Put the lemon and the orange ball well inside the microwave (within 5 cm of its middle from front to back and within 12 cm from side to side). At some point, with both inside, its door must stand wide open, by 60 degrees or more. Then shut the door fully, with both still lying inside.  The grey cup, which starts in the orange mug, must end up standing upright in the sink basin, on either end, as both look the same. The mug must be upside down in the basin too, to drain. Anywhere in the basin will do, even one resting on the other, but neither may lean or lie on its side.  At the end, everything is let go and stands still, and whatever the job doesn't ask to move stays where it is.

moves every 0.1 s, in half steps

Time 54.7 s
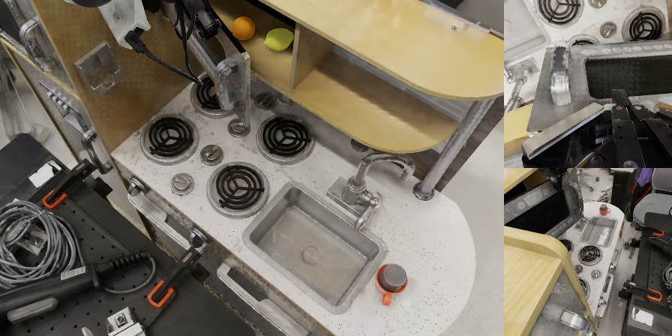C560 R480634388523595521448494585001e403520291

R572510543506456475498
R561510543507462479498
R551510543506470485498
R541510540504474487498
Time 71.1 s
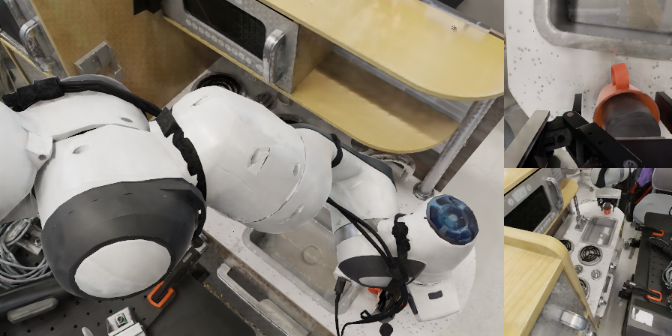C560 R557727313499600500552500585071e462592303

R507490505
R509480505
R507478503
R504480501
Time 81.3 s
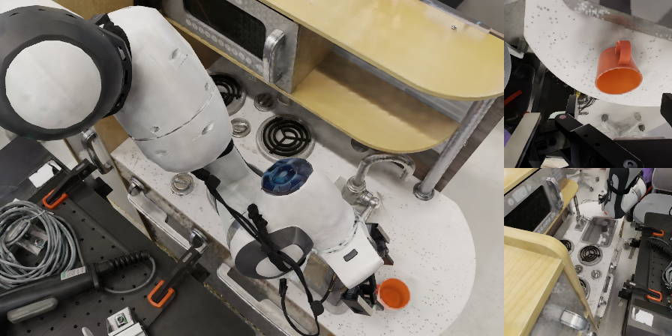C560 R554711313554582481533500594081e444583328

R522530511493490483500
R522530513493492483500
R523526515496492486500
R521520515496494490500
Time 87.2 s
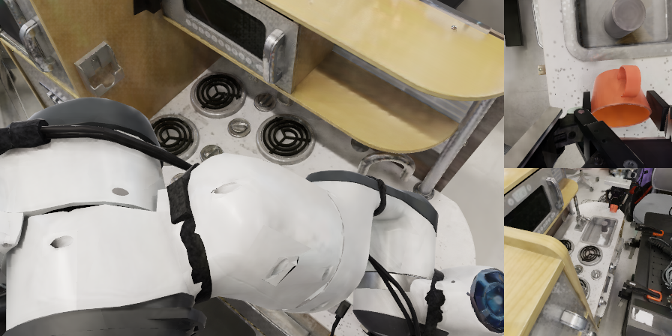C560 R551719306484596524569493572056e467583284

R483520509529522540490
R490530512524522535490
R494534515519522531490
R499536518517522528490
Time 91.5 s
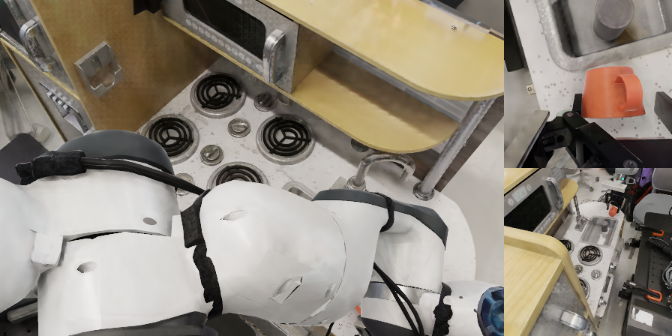C560 R552726308484596524580498560071e467590286

R480490491453504473500
R482492489455504473500
R484494488455504473500
R488494490455504471500
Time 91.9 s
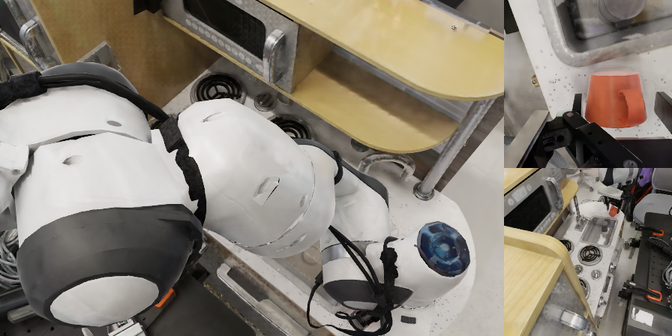C560 R551725307499600502580500560071e463583299

R491496493455504471500
R493496497457504468500
R498498498457504468500
R502504500457502468500
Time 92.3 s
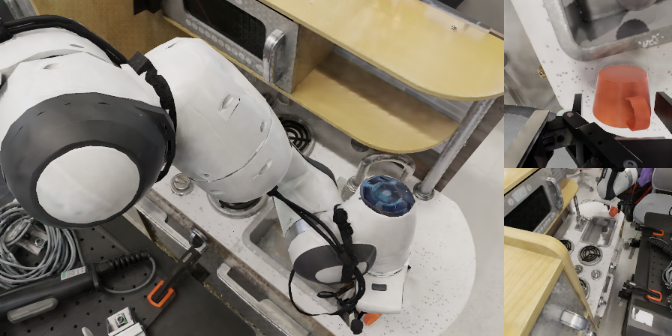C560 R549723306514597480581501559071e455583314

R506510499454502467500
R511514502454500465500
R513516504454498465500
R515518508454498465500
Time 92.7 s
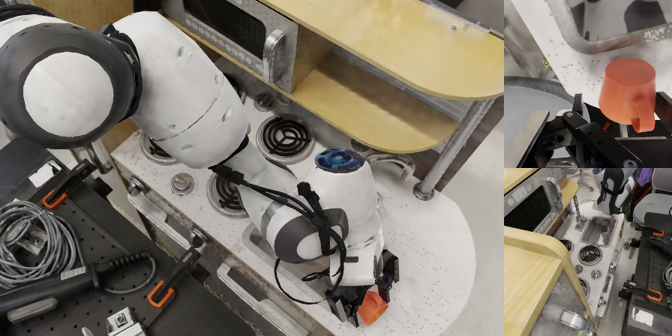C560 R548722304527587460582501557071e444591330

R515518508454496463500
R515520508452496463500
R516520510452496465500
R516522514452496465500
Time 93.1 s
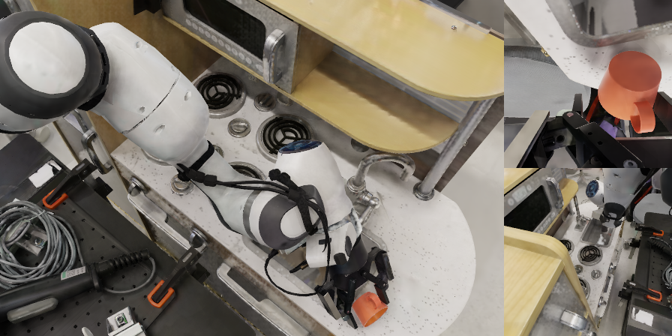C560 R548721302540571442582500557071e431604340

R519524519464496475500
R518528522477494483500e481574497
R517530520487494492500e502544489
R515528518494496499500
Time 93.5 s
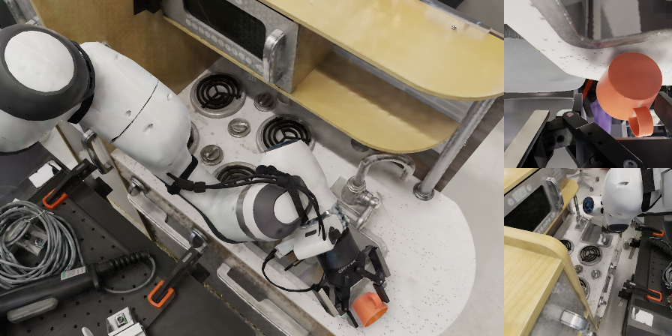C560 R549721302547559435581499558071e425614342

R513524518
R512526522
R508526527
R505524530
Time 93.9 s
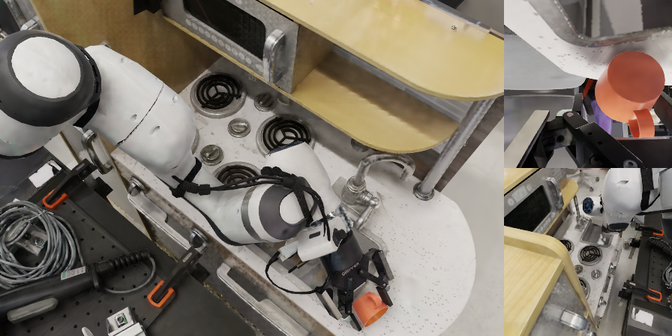C560 R550722302546558433582501558071e426615341

R503520530
R500512524
R500504514
R501498504
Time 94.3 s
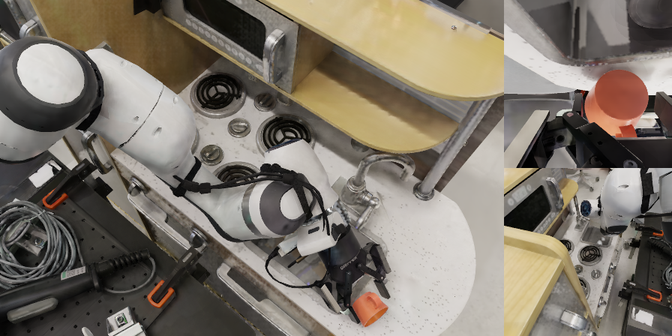C560 R551725305547559435581501559071e427616340

R500496498
R499496496
R499496496
R498496498
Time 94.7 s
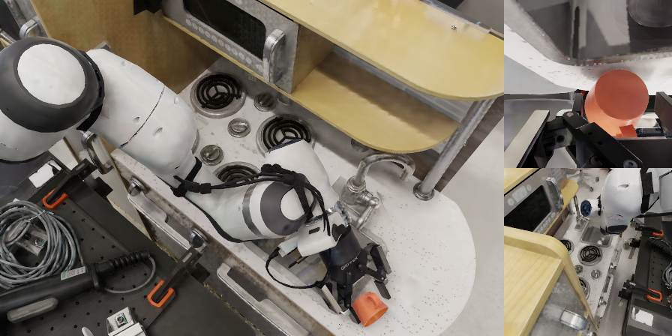C560 R551725305547559434581501559071e427616340

R498496500
R498496500
R498496500
R498496500
R498496500
R498496500500500500460
R498496500500500500460
R498496500500500500460
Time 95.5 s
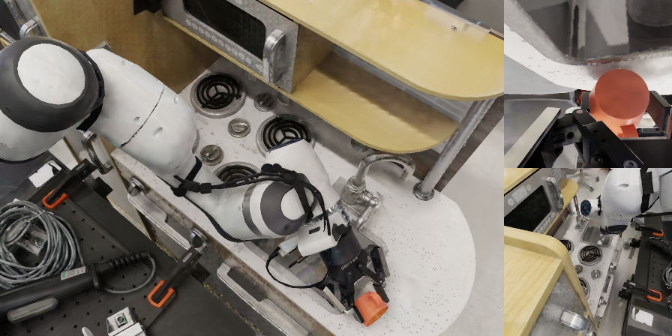C560 R551725305547559435581500559056e427616340

R498498498500500500460
R498498498500500500460
R498498498500500500460
R498500498500500500460
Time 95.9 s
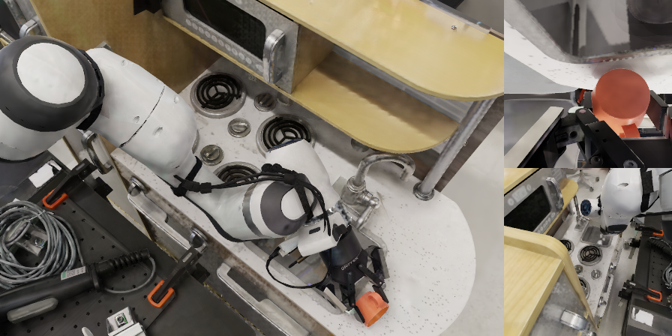C560 R551724305547559434581500559054e427615340

R498500500
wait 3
R497476505512498510490
R495454507524494523490
R483450521532494533490
R473456533539494542490
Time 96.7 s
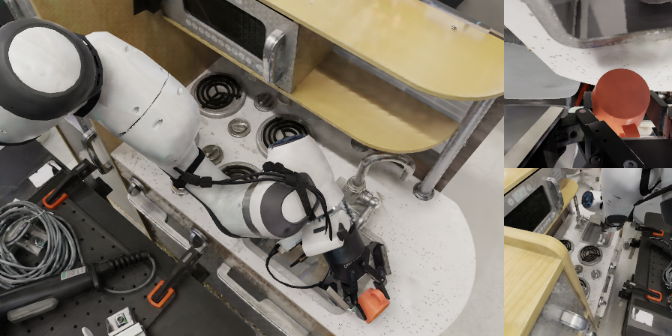C560 R550720306544567440579502561054e429606340

R461472551544494546490
R453484564546494545490
R450494569545492543490
R450498569545492543490
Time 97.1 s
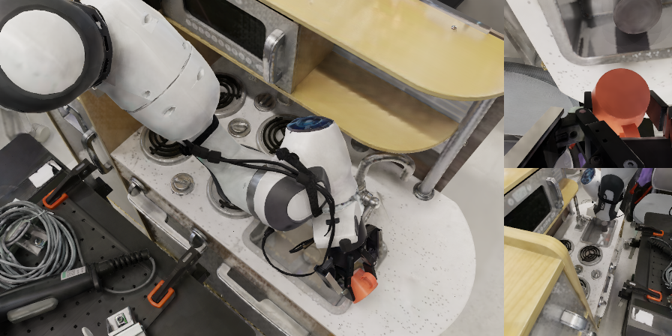C560 R544718316530585457576506565054e438587334

R451500564545492541490
R452500558543494542490
R454502552541494542490
R451506550541494542490
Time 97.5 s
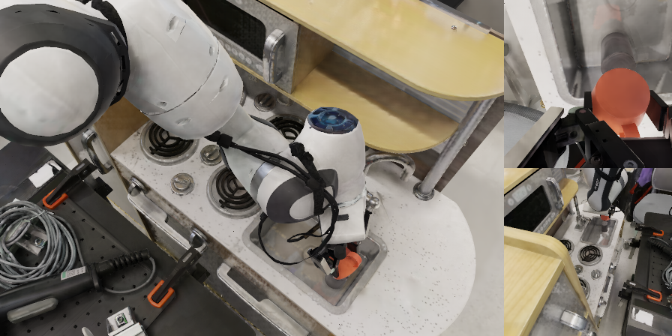C560 R537719327514596477571506570054e446576324

R451512548539496542490
R453516546539496544490
R456524541539496544490
R460530541539496542490
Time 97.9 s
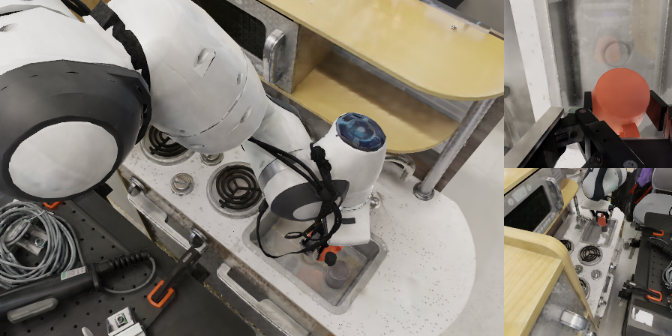C560 R528720336494600496566507575054e453572313

R461540536539496542490
R461548536539496542490
R463562534539496542490
R467574534541496542490
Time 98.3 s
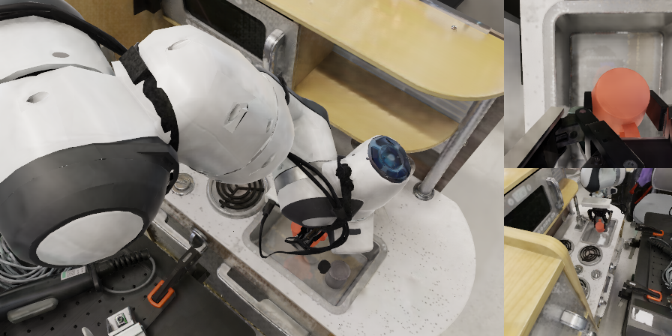C560 R520722343474596513561506579054e459575304

R467582534541496542490
R470584531539498540490
R483574521531500532490
R494572515524502523490
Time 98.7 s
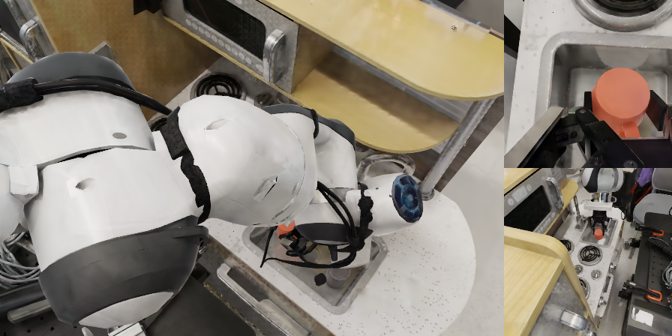C560 R514729348458587526556503583054e464586297

R501568508517504518490
R501564506512504514490
R503560504510506513490
R502556500510506513490
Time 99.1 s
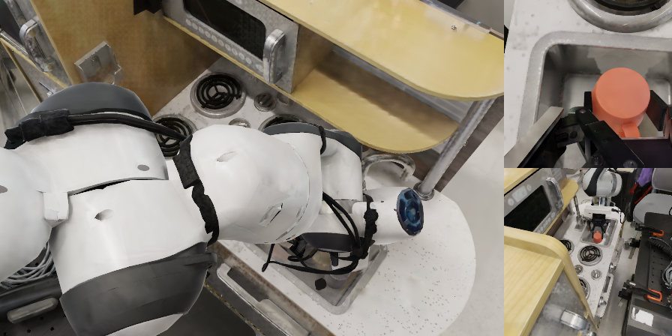C560 R513734351454584529555501584054e465594296

R501552496510506511490
R501550494508506511490
R501548492508506511490
R501548492508506511490
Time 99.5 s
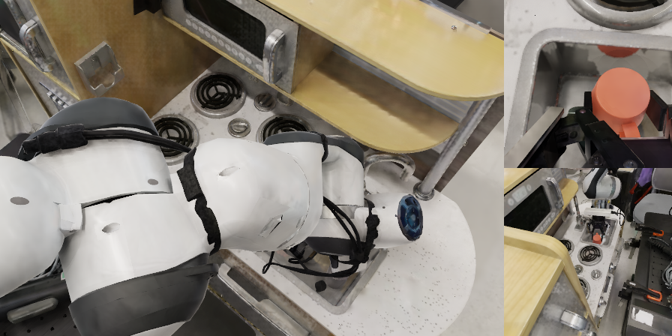C560 R512737352451582531554501584054e465599296

R501542492507508509490
R502538489506508509490
R502532488505508507490
R502528486505508507490
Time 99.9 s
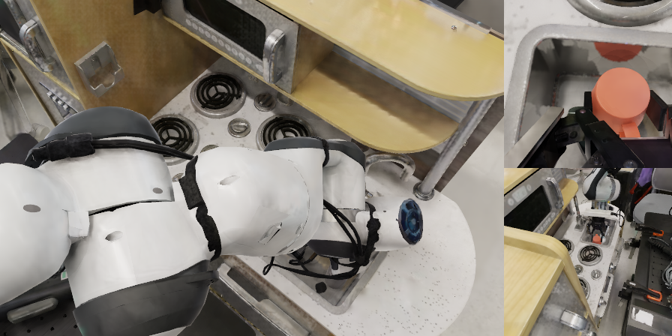C560 R512739352451581532554500584054e465602296

R502528486505508507490
R500528486503508508490
R502526486503506506490
R504520489
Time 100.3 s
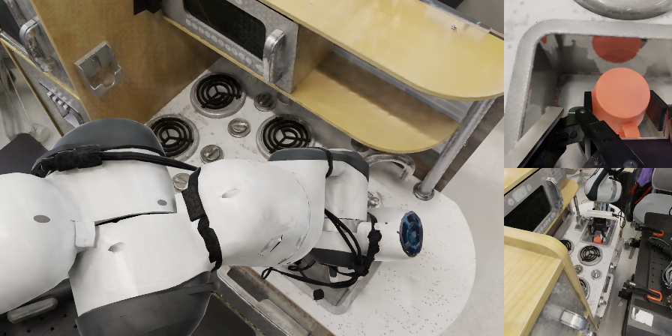C560 R512741351449579535557500582054e465604295

R505510495
R506500499
R502494502
R500494502
